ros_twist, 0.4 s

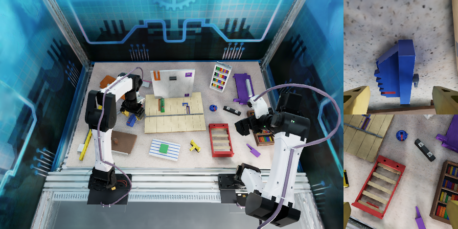R 199 -305 252, 52 24 -82, 42 -91 0, 93. L 336 227 37, -27 9 -96, -36 -93 2, 61. Camera -152 -7 942, 48 2 -88, 0 -100 -2

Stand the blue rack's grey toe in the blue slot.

right_twist: {linear: {x: 0.000, y: 0.000, z: 0.000}, angular: {x: 0.00, y: 0.00, z: 0.00}}
right_gripper: {position: 0.093}
left_twist: {linear: {x: -0.011, y: 0.004, z: -0.023}, angular: {x: 0.00, y: 0.02, z: 0.02}}
left_gripper: {position: 0.062}
